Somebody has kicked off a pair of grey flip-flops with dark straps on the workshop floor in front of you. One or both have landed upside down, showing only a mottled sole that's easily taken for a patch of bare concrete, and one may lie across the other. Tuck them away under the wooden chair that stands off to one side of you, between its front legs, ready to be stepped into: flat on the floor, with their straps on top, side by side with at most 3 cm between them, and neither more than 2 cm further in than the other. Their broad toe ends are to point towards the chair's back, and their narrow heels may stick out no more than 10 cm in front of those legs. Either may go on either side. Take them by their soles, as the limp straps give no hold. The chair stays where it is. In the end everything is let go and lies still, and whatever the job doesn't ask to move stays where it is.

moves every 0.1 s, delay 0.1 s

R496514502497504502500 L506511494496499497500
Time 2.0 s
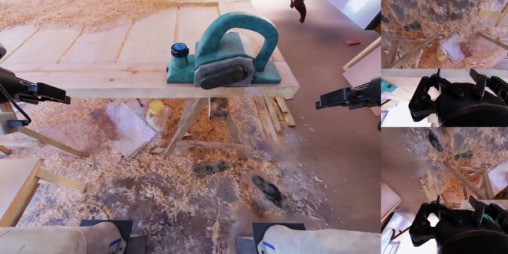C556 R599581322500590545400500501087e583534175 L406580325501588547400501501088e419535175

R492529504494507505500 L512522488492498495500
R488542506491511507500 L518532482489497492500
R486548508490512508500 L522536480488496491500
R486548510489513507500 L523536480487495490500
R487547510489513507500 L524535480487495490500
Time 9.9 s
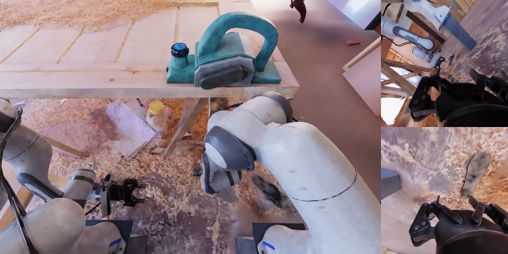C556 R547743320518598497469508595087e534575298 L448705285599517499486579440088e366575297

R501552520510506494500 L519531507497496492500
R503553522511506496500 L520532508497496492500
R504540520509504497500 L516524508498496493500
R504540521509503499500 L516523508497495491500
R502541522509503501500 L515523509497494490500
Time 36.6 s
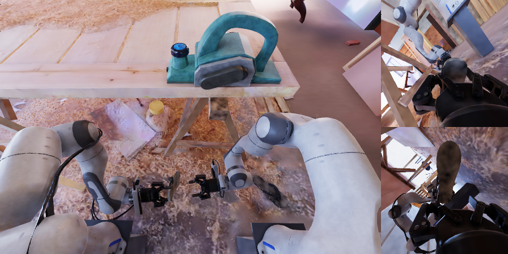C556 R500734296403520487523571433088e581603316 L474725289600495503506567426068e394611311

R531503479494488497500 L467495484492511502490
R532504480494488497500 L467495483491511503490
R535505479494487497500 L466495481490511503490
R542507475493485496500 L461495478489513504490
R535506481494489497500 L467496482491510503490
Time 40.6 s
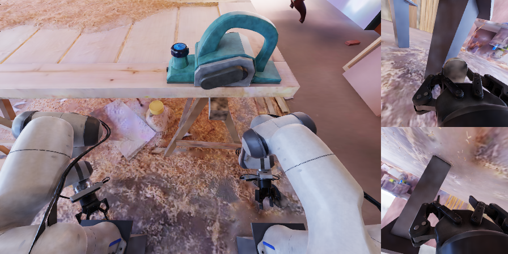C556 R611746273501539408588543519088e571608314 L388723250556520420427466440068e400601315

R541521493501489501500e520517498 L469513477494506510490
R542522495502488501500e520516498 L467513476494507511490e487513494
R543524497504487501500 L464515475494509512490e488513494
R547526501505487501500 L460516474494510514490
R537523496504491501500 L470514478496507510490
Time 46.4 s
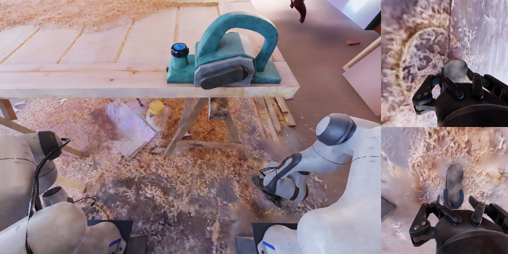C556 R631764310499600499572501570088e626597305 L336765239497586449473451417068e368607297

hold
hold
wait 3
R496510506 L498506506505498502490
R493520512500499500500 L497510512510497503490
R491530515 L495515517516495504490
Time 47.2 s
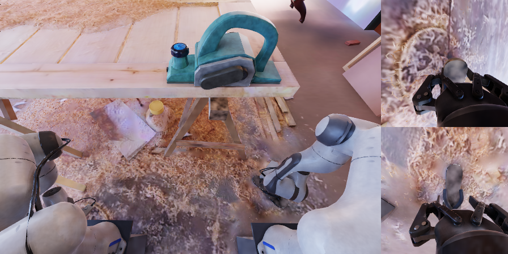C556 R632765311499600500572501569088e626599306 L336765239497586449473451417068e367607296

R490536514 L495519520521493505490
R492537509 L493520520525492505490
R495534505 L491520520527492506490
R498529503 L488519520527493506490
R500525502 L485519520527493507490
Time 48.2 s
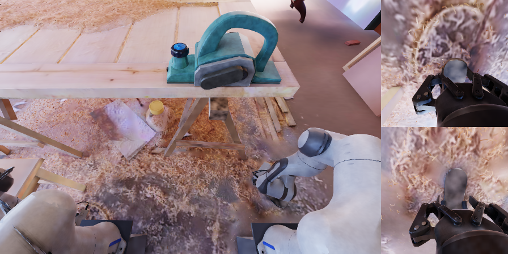C556 R630781315500600501571499571088e621615304 L330777246492599493494493400068e345612261

R498509500 L465514509508501505490
R498508500 L471514510505502503490
R498507500 L473514510504502502490
R498506500 L478510509504501502490
R498505500 L480510508504501502490
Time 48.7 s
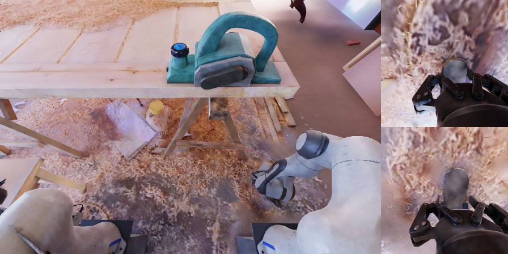C556 R630784315501600501571499571088e621617303 L320781246489599497495497400068e344617251

R498505500498500502500 L483510506504501502490
R498505500498500502500 L485510505504501502490
R498505500498500502500 L485510505504501502490
R498504500 L487507506504501502490
R498504499 L488507506504502502490
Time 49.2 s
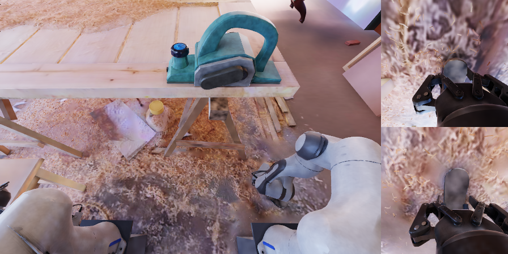C556 R630785315501600501571499571088e621618303 L317785246489599498495497400068e345620250

R497505499 L489507506504502502490
R497505499 L490507506504502502490
R498505499 L491506506503501502490
R498504500 L491505506503501501490
R498503500 L491503506503501501490e500504486
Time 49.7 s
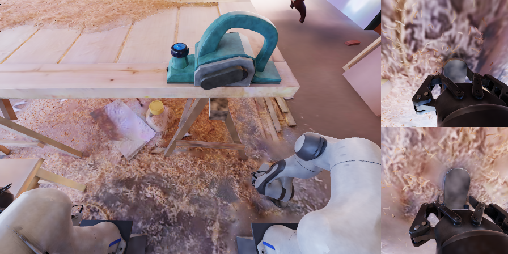C556 R630786315501600500571499571088e620619303 L317787246488599498495497400068e346622249

R498502500 L491502506503501501490
R498502500 L491502506503501501490
R497502499 L491502506503501501490
R498501500 L491502506503501501490
L491502506503501501490
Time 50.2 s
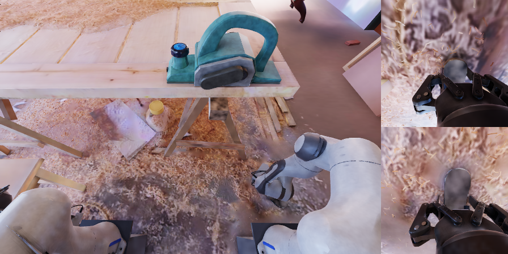C556 R629787315500600499571500571088e620619303 L317787246488599499495498400068e346622248

L491502506503501501490
L491502506503501501490
L491502506502501501490
L491502506
L491502506
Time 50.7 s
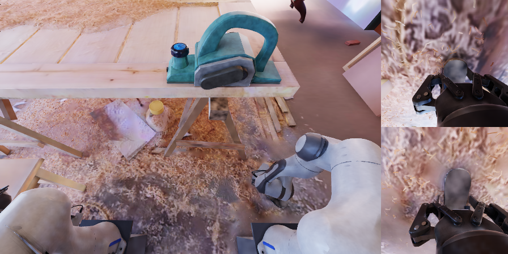C556 R629787315499600499572501570088e621619302 L317787246488599499495498400068e346622248

L491502506
L491502506
L491502506
L491502506
L491502506
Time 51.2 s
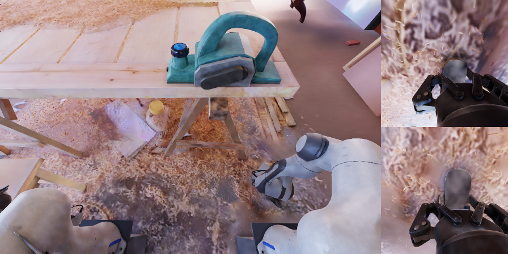C556 R629787315499600499571501571088e621620302 L317787246488599499495498400068e346622248

R499499500500500500460 L491498506
R499499501500500500460 L491493506
R499499501500500500460 L490493506
R499499500500500500460 L489493506
R499499500500500500460 L489493506
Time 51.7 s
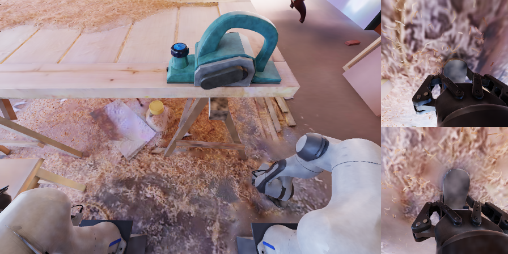C556 R629787315499600499571501571075e621619302 L317787246488599499495498400068e346622248

R499499500500500500460 L489494506
L490496505
L490497505
R499493500 L491498504
R499486500 L493499502
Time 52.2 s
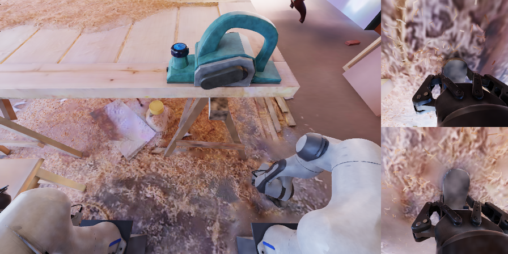C556 R629787315499600499571501571075e621619302 L316787247488599499494498400068e346622248

R488479501498497501490 L493499502
R478473501497493502490 L494499501
R465473501495489502490 L494499501
R457475500493486502490 L494499501
R456479499492486502490 L494499501
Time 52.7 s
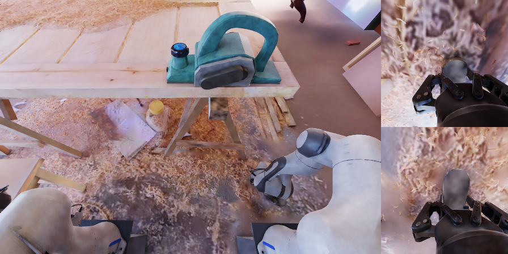C556 R623783316496600498566504575075e619615305 L316787247488599499494498400068e346622247

R455483499492485501490 L495499501
R456486499492485501490 L496499501
R456488499493485501490 L498499501
R470490498495489500490
R470492498496488500490
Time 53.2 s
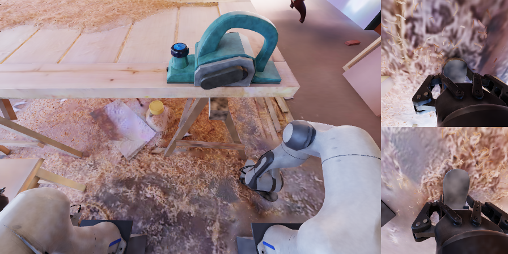C556 R604779317494599489551513585075e607610312 L314787247487599500494500400068e346622246

R468493498496487500490
R462494499496486500490
R470494500497489499490
R468495501497488499490
R467496501498488499490
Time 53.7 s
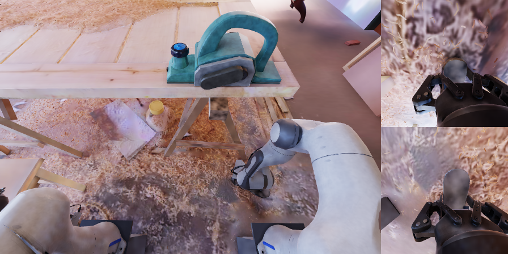C556 R590778317495599484537516591075e596609314 L314787248487599501494500400068e346622246

R462497501498486499490
R471497501499489499490
R469499502500488498490
R467500503501488498490
R462501504501487498490
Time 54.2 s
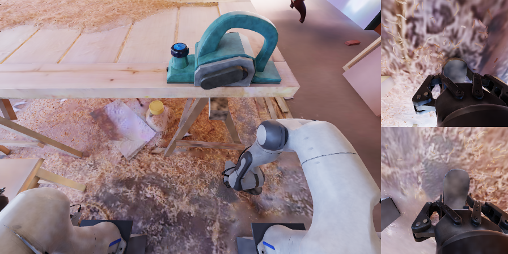C556 R576778316496598483522518596075e583608315 L314787248487599501494500400068e346622246

R471501505501490498490
R469502506502489498490
R467503506503489498490
R462504506504488498490
R470504505503491498490
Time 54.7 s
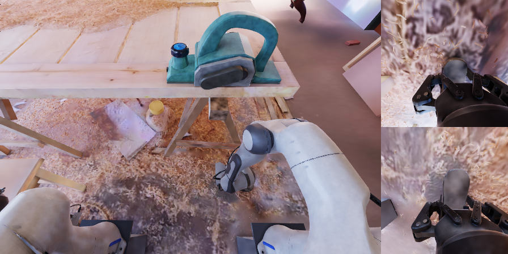C556 R562778317498599484507516598075e571608314 L314787248487599501494500400068e346622246

R467504505504491498490
R465505505505491498490
R461505506506490498490
R470505506505493498490
R468505506506493499490
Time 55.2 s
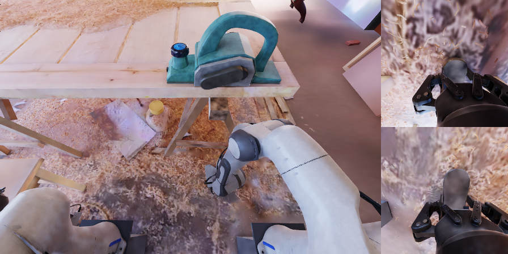C556 R547778316500599486491514599075e558608310 L314787248487599501494500400068e346622246

R467505507507493499490
R463505507508492499490
R472506508507494499490
R469505507507494499490
R466505507507494499490
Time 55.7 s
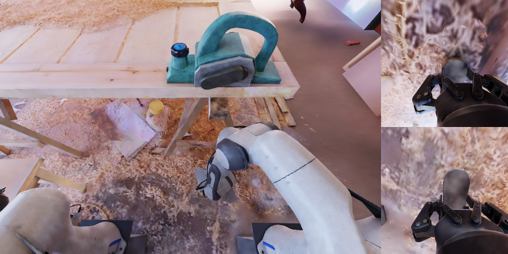C556 R533777315501600490479510597075e546608305 L314787247487599501494500400068e346622246

R463505508507494500490
R458505507507494500490
R458506506506494500490e466510472
R467507506506495499490
R471511504504495499490
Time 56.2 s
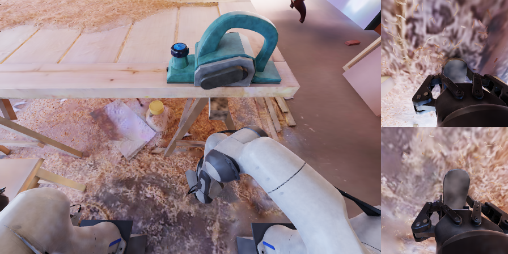C556 R518777316500600496469504595075e537609299 L314787247487599501494500400068e346622246

R474513503503495500490
R480515505502496500490
R488514506
R494516506
R497518505
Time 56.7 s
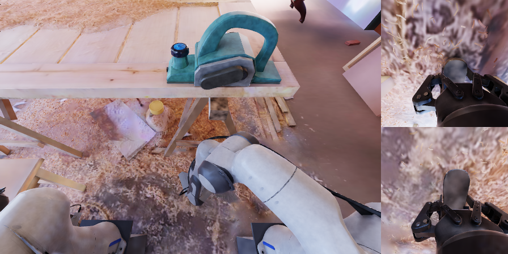C556 R509778315500600497464503593075e531611294 L314786248487599501494500400068e346622246

R499519504
R499517504
R499516504
R499516504
R498515505
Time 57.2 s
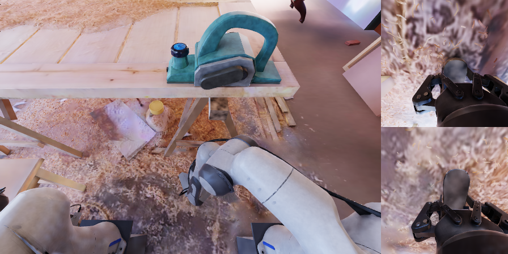C556 R509782315500600497464503593075e532614293 L314786248487599501494500400068e346622246

R498514505
R499513504
R499511504
R499509504
R499508504
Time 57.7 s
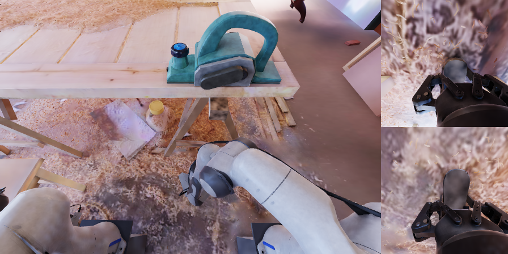C556 R509785316500600497464503593075e533617292 L314786248487599501494500400068e346622246

R499507504
R500506503
R500506502
R500504501
R500503501
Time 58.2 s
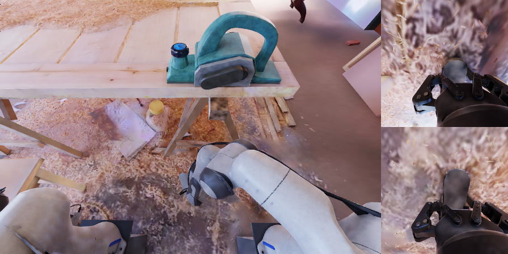C556 R509786316500600498464502593075e533619291 L314786248487599501494500400068e346622246

R501501502
R501499503
R502499502
R501499501
hold
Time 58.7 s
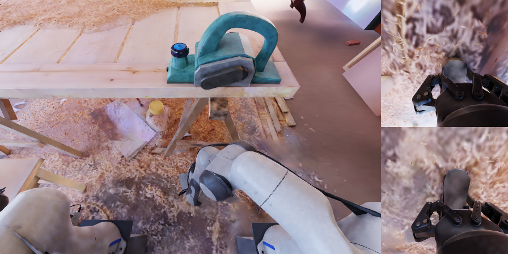C556 R509787317500600499464501593075e532620291 L314786248487599501494500400068e346622246

hold
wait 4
R500498499500500500514 L500500500500500500520
R500497499500500500513 L500499500500500500520
R500496499500500500513 L500497500500500500520
R500494499500500500507 L501496500500500500513
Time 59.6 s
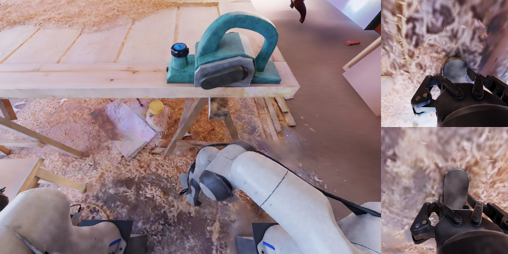C556 R509787317501600499464501593084e532619291 L314786248487599501494500400080e345622246

R501481496 L514493503500506499500
R502468492 L527490506499511499500
R506466478 L538490511498516498500
R510467464 L543490514497518497500
R513473457 L540491516497518497500
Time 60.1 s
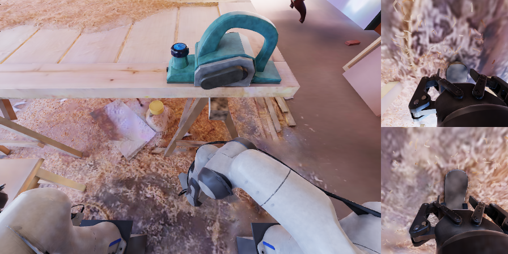C556 R509782315501600499463501593087e531615291 L320784250488599501485499401088e345620249

R521480454 L538491517497519497500
R527486456 L537491517497519496500
R532489459 L537492517497520496500
R538490475500505501500 L538493518497520496500
R542490489500508501500 L539493518497520497500
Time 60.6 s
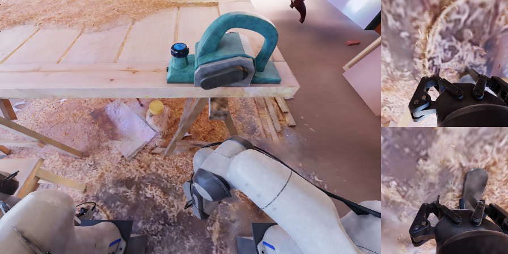C556 R517779300502600498462502592087e528611290 L334782257493600500464497407088e347617261

R546490502500510502500 L539494519497520497500
R534491506500509502500 L528496513497515498500
R534492510500511502500 L528496513497515498500
R533492512500512503500 L528496513497515498500e511497522
R537492514500514503500 L533496515497517497500e513497525
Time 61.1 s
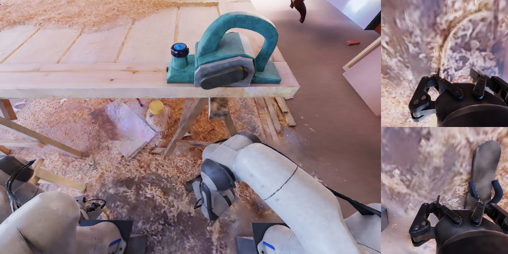C556 R533778301503600498473502596087e534611296 L347780264497600498446496416088e352616273

R541492516500516503500 L539496518497519497500
R543493518500518503500 L544496522498520497500
R539493517501518503500 L542496521498519497500
R538492517501519503500 L543497521498519497500
R536492517501519503500 L543497521498519497500
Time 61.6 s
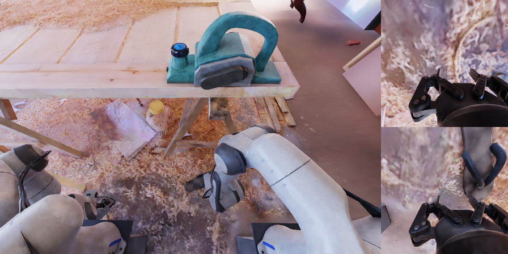C556 R549778309503600498492502600087e547611305 L361779271500600496429497430088e359615284

R534492516501518503500 L541497520498519498500
R534492518501518503500 L543496520498519498500
R535492519501517503500 L544496520499520498500
R534492520501517503500e550491516 L543496519499519498500e531498526
R532492520500515503500e548491513 L544496519499519498500
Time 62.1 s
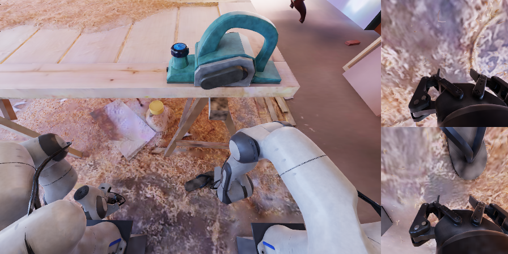C556 R564777316503600499513501599087e561611311 L376778278503600494414499448088e370615296

R529493519500513503500 L545496519499519497500
R525494518500510503500 L544496518500519497500
R514495512499507503500 L545496518500520498500
R504496507499504503500 L545496517500520498500
R496497502499501503500 L545496517500520498500
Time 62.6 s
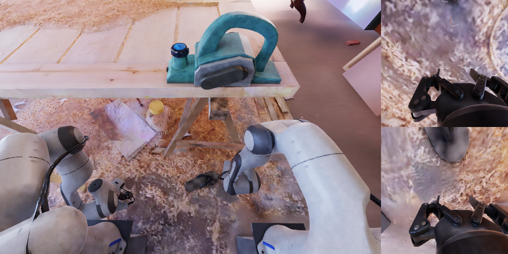C556 R577776322502600499527500596087e574609314 L393776286505600493405502469088e383614305

R492497501 L547496517500519498500
R492497500 L547496516501519499500
R493497500 L547495515501519499500
R496497500 L547495515501520499500
R498497500 L547495514501520499500
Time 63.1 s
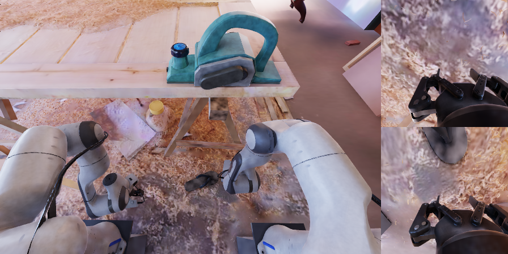C556 R575776322501600499528501596087e575609315 L410775292506600492400505492088e399612312

R500498500 L547494515502519499500
L533496510501514499500
R500499498 L534496509501514499500
R499499498 L535495509501515499500
R499499498 L542495511502517499500
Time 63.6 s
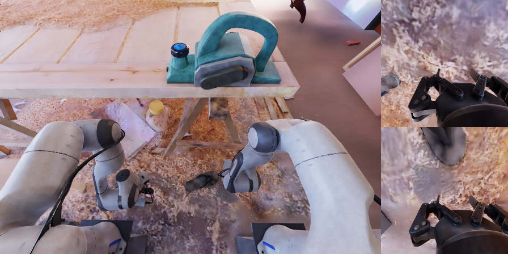C556 R575775323499600499528502596087e577608315 L425773297506600494401507512088e415610315

L534496508501513500500
L536495508501514500500
L538495509501515500500
L543495510502517499500
L534496508501514500500
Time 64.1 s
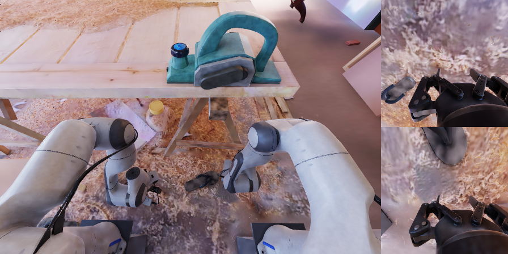C556 R575775322499600498528502596087e577608315 L438771301507600496405508529088e427608315

L536496508501514500500
L538497508501515500500
L543497510501517500500
L534499508500513500500
L537499509501514501500
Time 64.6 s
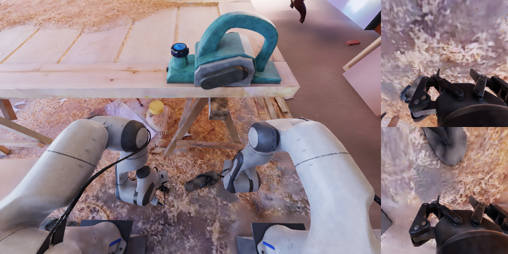C556 R575775322499600498528502596087e577608315 L452768304508600498411508546088e440605314

L539498509501515501500e536492488
L544498510501517500500
L535499508501513501500
L536499509501514501500
L538499509501515501500
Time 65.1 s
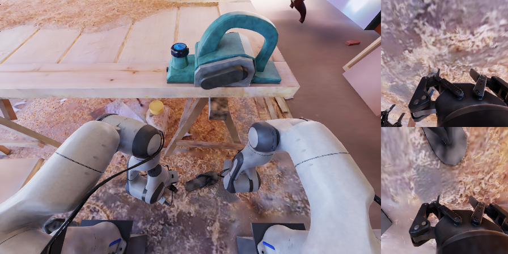C556 R575775322499600498528502596087e577608315 L466765306508600500421507560088e453601310

L542499510502517501500
L546498512502519501500
L548498512502520501500
L546498512502519502500
L543500512503519502500
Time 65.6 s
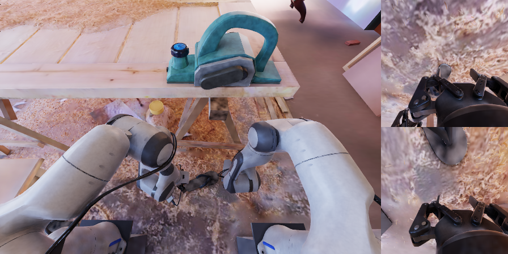C556 R575775322499600498527502596087e577608315 L483763309509600501435505575088e464598305

L538502512502517502500
L532503510502515502500
L525504509501513502500
L516505508501510502500
L513507507500509501500
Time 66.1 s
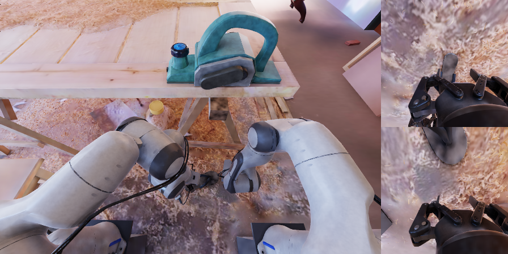C556 R575775322499600498528502596087e577608315 L496761312509599504449502586088e472596298

L511509506500508501500
L510510506500508501500
L510511505500508501500
L511512504499508501500
L511513504499508501500
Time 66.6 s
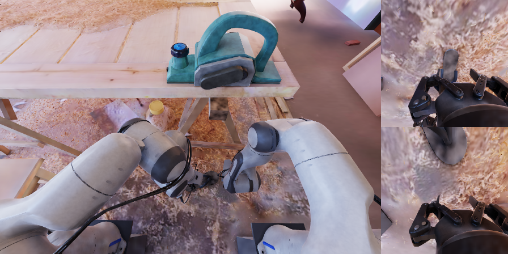C556 R575775322499600498528502596087e577608315 L500761313510599504456501590088e474596297

L510514504500508501500
L507514504500506501500
L504514503500505501500
L502513502499503501500
L502512502499503501500
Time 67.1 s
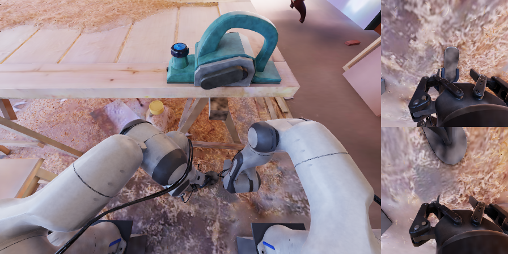C556 R575775322499600498528502596087e577608315 L502762314510599504460500592088e475597296

L501511502499503501500
L501511502
L501510502
L501507502
L501504501
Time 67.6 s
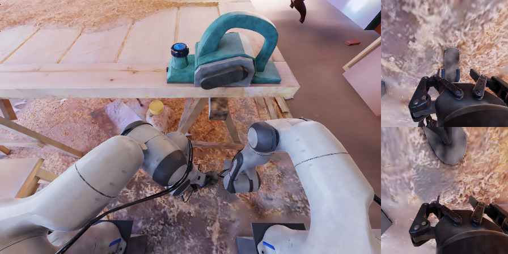C556 R575775323499600498528502596087e577608315 L503764314509600503463500593088e475598296

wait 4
L499498499
L499498499
L499498499
L499498499
L499498499
L500498499
L500498499
L500498499
L500498499
L496508496
L491519494
